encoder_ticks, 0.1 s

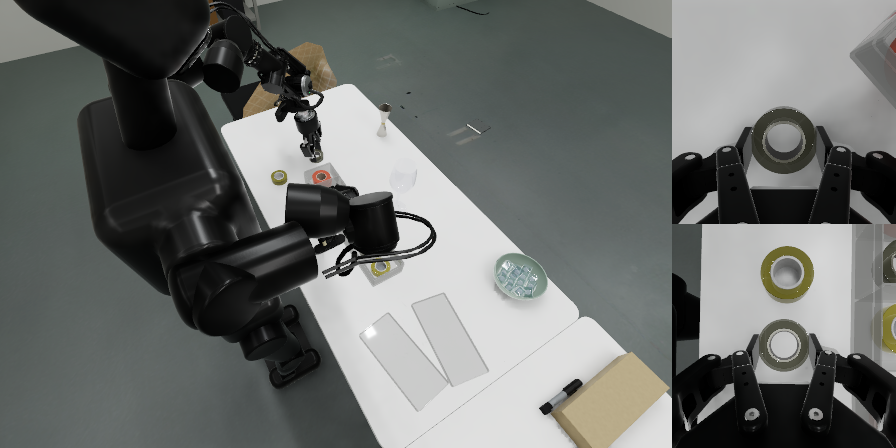R joints 81 3 -27 85 85 -24 2, 244 62 20, 0 43 -90, 100 0 0, 53. L joints -79 29 47 -54 -94 20 30, 410 334 19, 13 -12 -98, -71 -70 0, 54. Camera 49 -468 846, 28 50 -82, 88 -48 0
2971,2077,1738,3015,3016,1772,2071,53,1153,2376,2580,1439,975,2280,2387,54

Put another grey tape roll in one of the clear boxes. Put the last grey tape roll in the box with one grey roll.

2969,2078,1738,3017,3018,1772,2076,12,1149,2380,2581,1431,976,2280,2385,13
